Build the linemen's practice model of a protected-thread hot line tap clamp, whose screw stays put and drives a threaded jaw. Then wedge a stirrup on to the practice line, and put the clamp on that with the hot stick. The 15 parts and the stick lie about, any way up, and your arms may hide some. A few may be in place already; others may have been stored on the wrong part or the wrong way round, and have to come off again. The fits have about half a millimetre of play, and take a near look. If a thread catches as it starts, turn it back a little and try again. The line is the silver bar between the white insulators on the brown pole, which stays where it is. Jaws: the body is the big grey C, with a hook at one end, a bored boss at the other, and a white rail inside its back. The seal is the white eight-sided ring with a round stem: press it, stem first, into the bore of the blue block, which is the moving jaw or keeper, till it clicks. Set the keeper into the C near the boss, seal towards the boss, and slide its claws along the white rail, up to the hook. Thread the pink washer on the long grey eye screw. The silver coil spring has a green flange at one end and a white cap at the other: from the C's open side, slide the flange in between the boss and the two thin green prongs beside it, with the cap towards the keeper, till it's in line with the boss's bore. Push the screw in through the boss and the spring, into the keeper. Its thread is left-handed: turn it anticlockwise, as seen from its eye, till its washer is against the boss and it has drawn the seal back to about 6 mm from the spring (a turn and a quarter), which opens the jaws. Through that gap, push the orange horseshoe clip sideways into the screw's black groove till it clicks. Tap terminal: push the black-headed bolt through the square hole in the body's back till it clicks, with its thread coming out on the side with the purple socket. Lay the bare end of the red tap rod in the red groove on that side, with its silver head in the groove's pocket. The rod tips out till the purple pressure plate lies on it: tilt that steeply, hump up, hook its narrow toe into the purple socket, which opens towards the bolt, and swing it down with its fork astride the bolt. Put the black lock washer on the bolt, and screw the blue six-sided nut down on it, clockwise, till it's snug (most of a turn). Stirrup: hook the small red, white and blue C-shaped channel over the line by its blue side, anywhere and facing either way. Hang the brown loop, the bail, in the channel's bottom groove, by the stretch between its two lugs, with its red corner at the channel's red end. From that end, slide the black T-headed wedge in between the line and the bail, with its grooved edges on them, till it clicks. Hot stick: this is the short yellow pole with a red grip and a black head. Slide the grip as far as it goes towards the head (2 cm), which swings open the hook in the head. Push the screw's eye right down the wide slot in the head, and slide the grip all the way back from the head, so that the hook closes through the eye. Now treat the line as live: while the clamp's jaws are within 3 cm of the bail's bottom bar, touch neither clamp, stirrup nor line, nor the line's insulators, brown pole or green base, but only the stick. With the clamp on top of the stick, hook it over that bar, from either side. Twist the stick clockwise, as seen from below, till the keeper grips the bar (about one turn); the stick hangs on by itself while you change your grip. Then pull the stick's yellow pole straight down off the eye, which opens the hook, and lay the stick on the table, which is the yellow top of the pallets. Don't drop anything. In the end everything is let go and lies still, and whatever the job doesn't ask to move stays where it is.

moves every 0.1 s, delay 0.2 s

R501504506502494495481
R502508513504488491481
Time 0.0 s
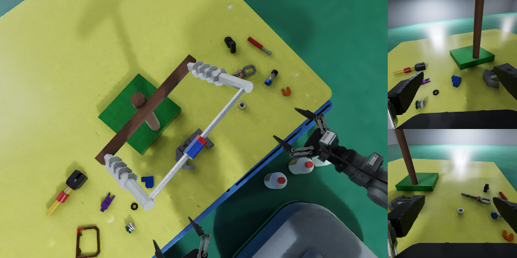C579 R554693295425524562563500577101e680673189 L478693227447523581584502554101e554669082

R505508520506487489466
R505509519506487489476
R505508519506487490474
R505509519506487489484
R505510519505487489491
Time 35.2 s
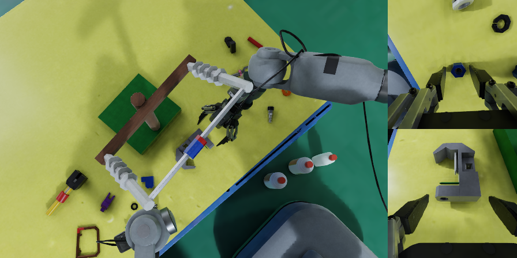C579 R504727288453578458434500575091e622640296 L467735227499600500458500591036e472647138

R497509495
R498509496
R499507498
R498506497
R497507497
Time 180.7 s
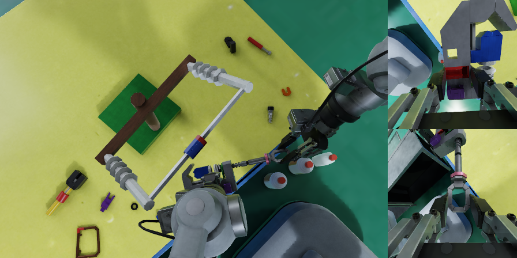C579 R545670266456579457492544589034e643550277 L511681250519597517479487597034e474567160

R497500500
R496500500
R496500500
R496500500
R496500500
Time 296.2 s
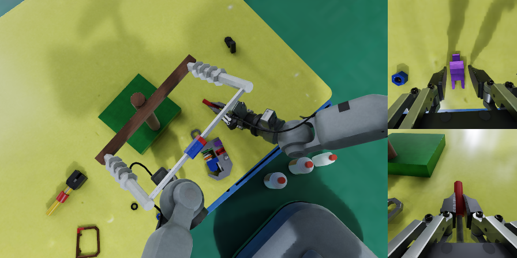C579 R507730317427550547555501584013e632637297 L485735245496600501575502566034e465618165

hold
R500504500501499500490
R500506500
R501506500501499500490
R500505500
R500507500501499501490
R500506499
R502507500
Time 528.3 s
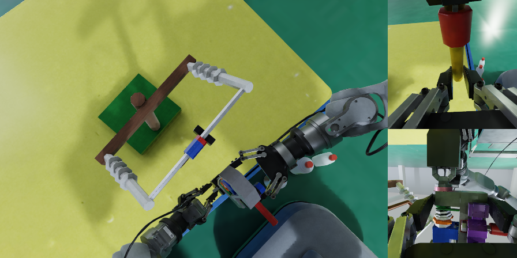C579 R513659246419517444557503418076e652595297 L511704252564550558567501426016e471639123

R501508501
R501508501e502507500
R501507501e503506500 L501498501
R501503501 L501498501
hold
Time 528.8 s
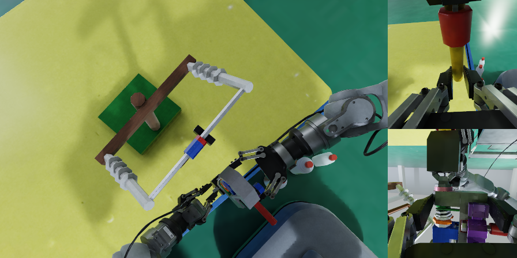C579 R513661246419518444557503418076e651597297 L511705251564550558567500426016e471639122

hold
R500500501500500499514
R500500500500500499512
R500500500500500500510
hold
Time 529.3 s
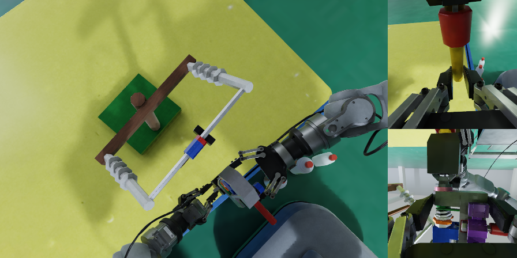C579 R513661246419518444557503418080e652597297 L512705251564550558567500425016e471639123

hold
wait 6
R510499507
R521497515
R518509519500499499473
R511523518500497499473
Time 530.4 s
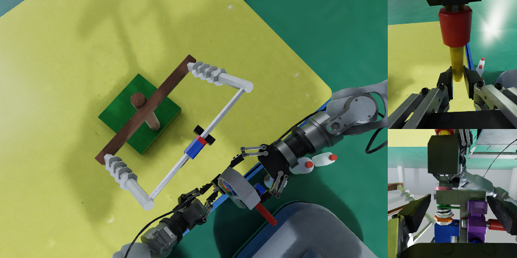C579 R516661248419518444557502418086e654598297 L512704252564550558567501425016e471639123

R507526517500497499481
R502530514500496498481
R499530511500496498486e484517507
R498528511500497498491e488520505
R498519508
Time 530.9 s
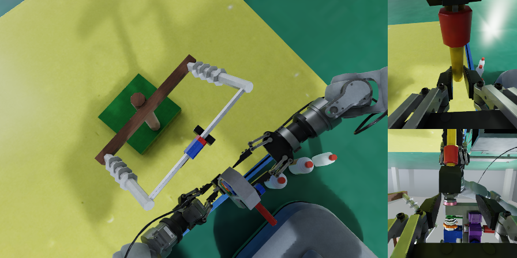C579 R521671255423519439562501422053e653600297 L512704252564550558567501425016e471639123

R494514503500498500500
R493512499
R493510499e493514502
R495508499499499500500e498515501
R495506499
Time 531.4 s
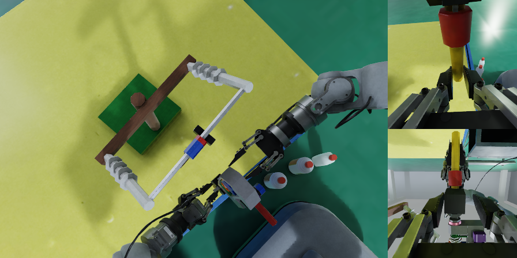C579 R519681257426520436565500424048e647607299 L512704252564550558567501425016e471639123

R495506500
R495504499
R495505499500499500500
R496504499e499512500
R497501499e503511499
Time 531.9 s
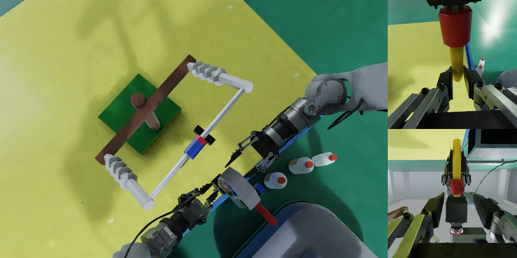C579 R518685257426520435566499425048e646611300 L512704252564550558567501425016e471639123

R498499501
hold
hold
hold
hold
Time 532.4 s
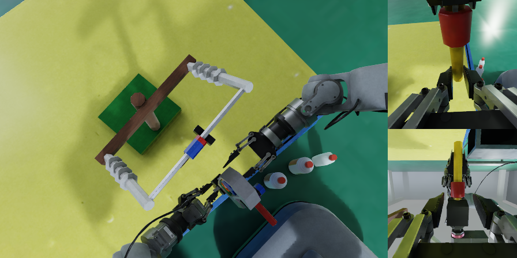C579 R517685257427520435566500425048e645614300 L512704252564550558567501425016e471639123

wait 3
R497501497500500500493
R493502493500500500493
R490503490500500500495
R491503490
R495502493e499509499
R496501494e501510499
R495500495
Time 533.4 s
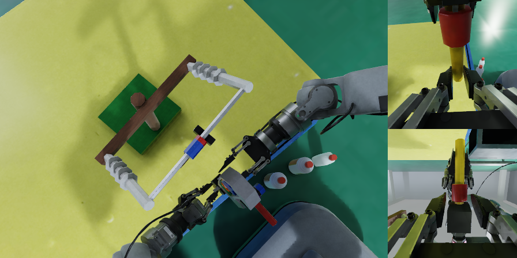C579 R513687254426520435566500425041e642615300 L512704252564550558567501425016e471639123

R494501494
R496501494
R496501494
R495501494
R495501493e499509499
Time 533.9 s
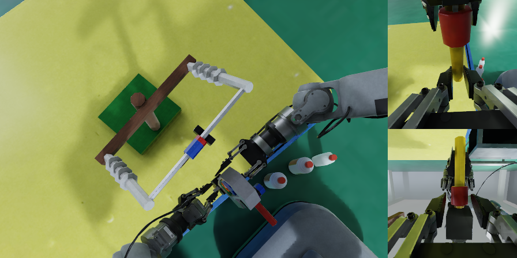C579 R511687252426520435566500425041e641618300 L512704252564550558567501425016e471639123

R498501496e502508499
hold
hold
hold
R500499500500500500460
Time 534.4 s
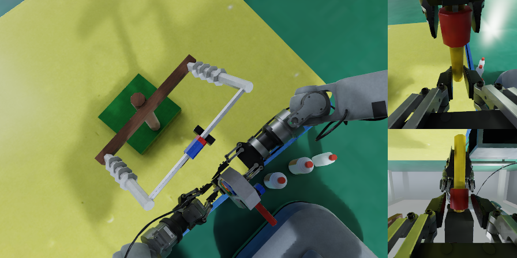C579 R509688250427520435566500425041e641620300 L512704252564550558567501425016e471639123

R500500499500500500460
R500500499500499500472
R500500500500500500475
R500500500500500500475
R500500500500500500475
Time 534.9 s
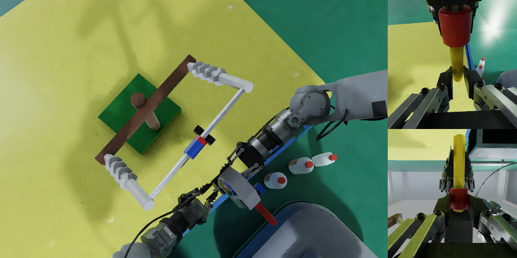C579 R509687250427520435566500425026e641620300 L512704252564550558567501426016e471639123

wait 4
R499503500
R499507499
R499510499
R500512499
R501510500
R501510500e502509498
R501512499e502511498
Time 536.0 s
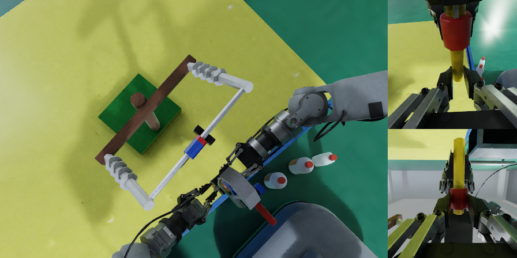C579 R509689250427519435566500425026e640621300 L511705252564550558567501426016e471639122

R501510500
R501510500
R501511500
R501510500
R501508500
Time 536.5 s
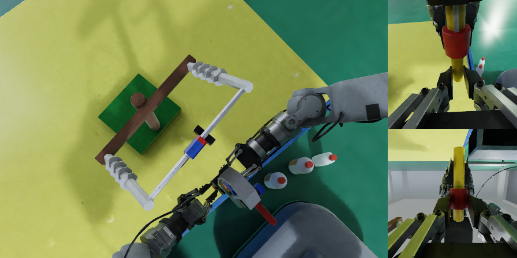C579 R509692250427519435566500425027e640624299 L511705252564550558567500426016e471639122

R501506499e501506499
R501506499e501506499
R501506500
R501506500
R501506500
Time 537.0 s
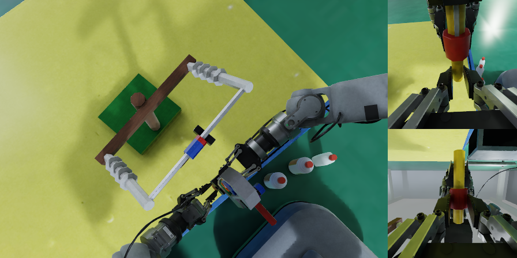C579 R509693250427519435566500425026e640625299 L511705252564550558567500426016e471639122

R501506500
R501506499
R501506500
R501506500
R501506500
R501506500
R501506500
R501503500
R501500500
R501500500500500499515
R501501499500500499515
R500501499500500499512 L499502500
L492506499
L491506499
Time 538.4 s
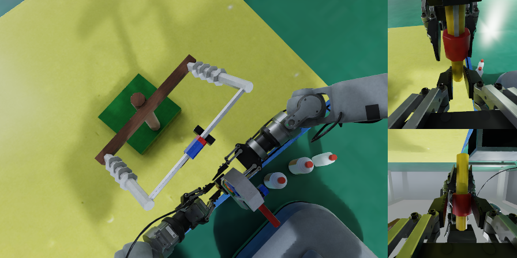C579 R509693250427520435566500425037e641625299 L514703252566548558566501425016e471639123

L492505499
L492505499
L493505499
L493505499
L493505499
L493505499
L493505499
L494504499
L496503499
L497502499
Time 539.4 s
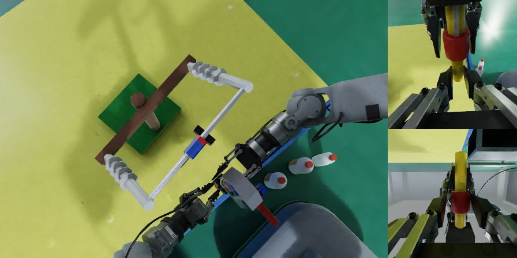C579 R509693250427520435566499425039e641625299 L513704252565549558566501425016e471639123

hold
hold
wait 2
R510497510
R520494519
R518491523495502499500 L495503514501495497490
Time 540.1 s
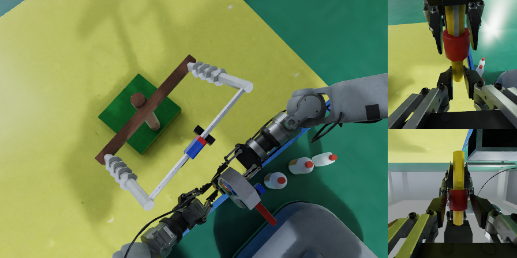C579 R510692250427520434567499426039e641625299 L512704252564550558567501425016e471639123

R510489518489503497500 L489507527501490494490
R505494511492502497500 L491506521501493495490
R503494510492502497500 L488510517501495497490
R502490510488503497500 L483515522501495497490
R501494510491502497500e505507498 L486513518501496498490
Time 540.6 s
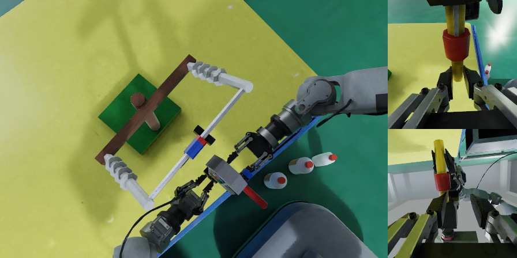C579 R516688257426514434565487425039e647624298 L508707259561546564573497432016e471643126

R502494510490502497500 L493505507
R500487512486504496500 L498499502
R501489513485504495500 L500498502
R501487512485503496500 L500498502
R500488512485503495500 L501498502
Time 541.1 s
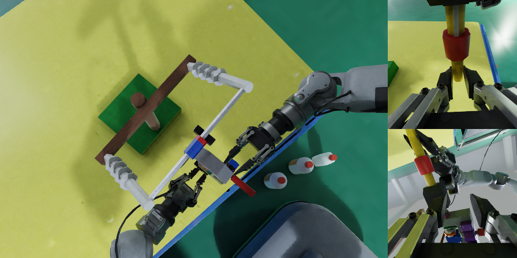C579 R516682261424504435560465428039e648626297 L504711264559544567576496435016e472646130

R500488512484504495500 L501497502
R500487512484504496500 L501497501
R501488511485503495500 L501497502
R500487511485503495500 L501497502
R499486511484504496500 L501497501
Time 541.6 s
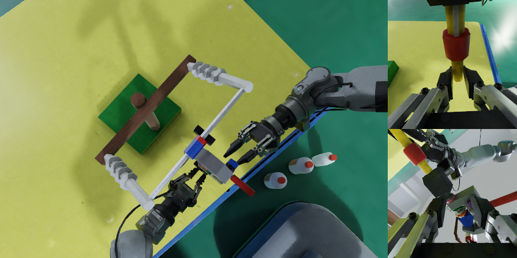C579 R516675265420492440552440439039e649627297 L504712264559544567576496435016e472646130

R500487510484503496500 L501497501
R500486509484503495500 L501497502
R500485510485503495500 L501497502
R500486509485503496500 L501498501
R500487510484503496500 L501498501
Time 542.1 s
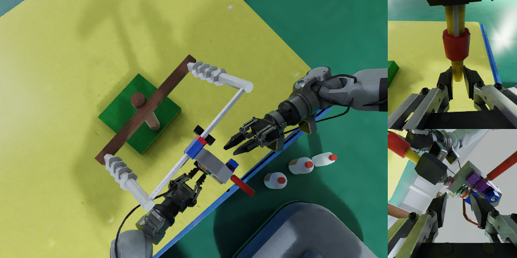C579 R515668271416483449542420458039e652627296 L504712264559544567576496435016e472646130

R500487509484503495500 L501497502
R500486509485503495500 L501497502
R500485508485503496500 L501497502
R500486508486503496500 L501497502
R500489507488502497500 L501497502
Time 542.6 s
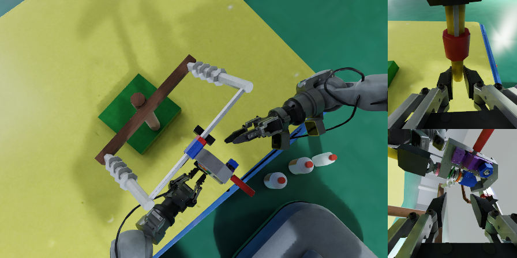C579 R514661275411477460533407482039e655627295 L504712264559544567576496435016e472646130

R500490506491502498500 L501498501
R500494504495502499500
R501495503496501499500
R500494504494501498500
R500493506493502498500
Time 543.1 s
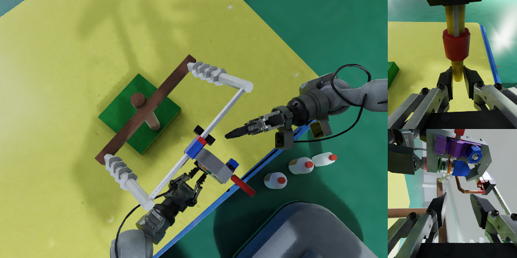C579 R514657278409475467528404498039e658625294 L504711264560544568576497435016e472646130

R500492505493502498500
R501493504495501499500
R501495502
R501498502
R501498502
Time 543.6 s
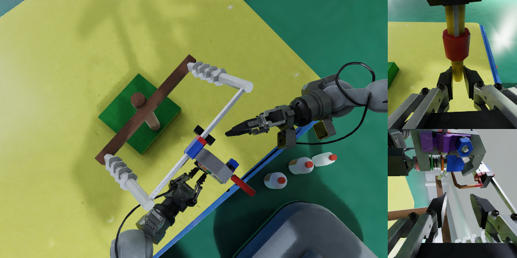C579 R513654279408474472524403508039e660625294 L504711264560543568576497435016e472646130

R501499502
R501499502
R501499502
R501499502
R501499502
R500499502
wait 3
L498502501
L496504502
L495506503
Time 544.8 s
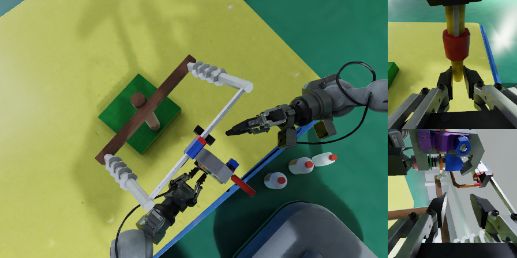C579 R514654280408474472525403508039e660625294 L504711265560543568576497435016e472646131

L495506503
L495505502
L494506502
L496504501
L498503500
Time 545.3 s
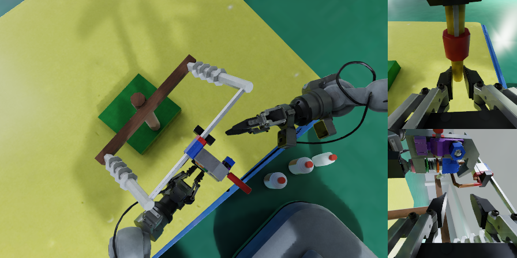C579 R514654280408474472525403508039e660625294 L502713266560543568576497435016e472647132

hold
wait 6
L499503501
L498504503
L496505503
L496506503
